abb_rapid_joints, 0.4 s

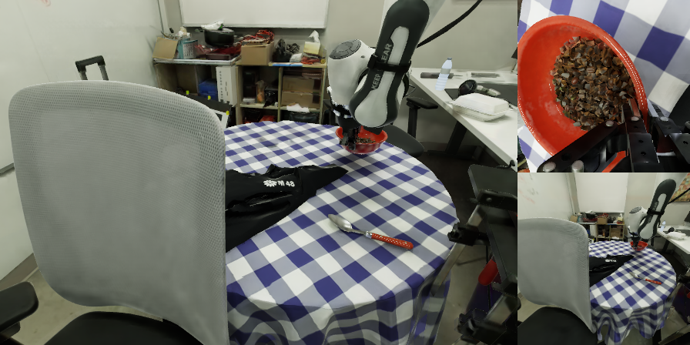R joints -7 57 -30 -109 -17 166 4, 472 -420 84, -12 -46 -88, 14 87 -48, 7. Camera 393 414 470, 38 -76 -53, -90 -44 0
MoveAbsJ [-6.6,57.1,-29.8,-109.1,-16.9,166.2,4.1], vmax, fine, tool0;
g_MoveTo 7.2;

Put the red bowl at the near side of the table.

MoveAbsJ [-7.3,58.1,-33.2,-117.6,-13.2,172.3,11.4], vmax, fine, tool0;
g_MoveTo 0.0;
